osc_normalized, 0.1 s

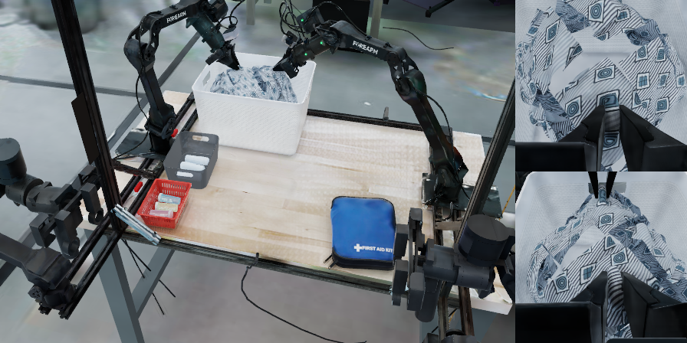R 205 114 263, 4 79 -61, 100 -4 2, 10. L 203 252 251, -4 -66 -75, -100 3 3, 10. Camera -1148 -154 976, 75 18 -64, 24 -97 1

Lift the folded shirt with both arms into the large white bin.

[0.001, 0.005, -0.035, -0.008, 0.001, 0.001, 1.00, 0.000, 0.002, -0.034, 0.009, -0.001, -0.002, 1.00]
